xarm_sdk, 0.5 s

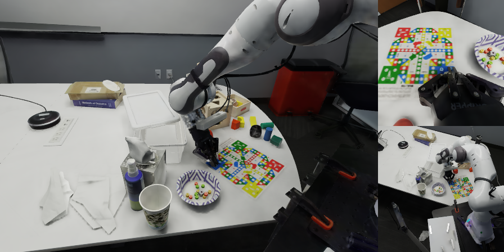R 508 16 18, -64 0 -77, -1 100 0, 10. Camera 167 515 590, 58 -59 -56, -70 -72 4
arm.set_servo_cartesian([508.4, 16.1, 18.4, 179.8, -40.0, -179.4])
arm.set_gripper_position(100)

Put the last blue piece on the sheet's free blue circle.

arm.set_servo_cartesian([508.6, 15.6, 19.1, 180.1, -40.1, -179.7])
arm.set_gripper_position(231)
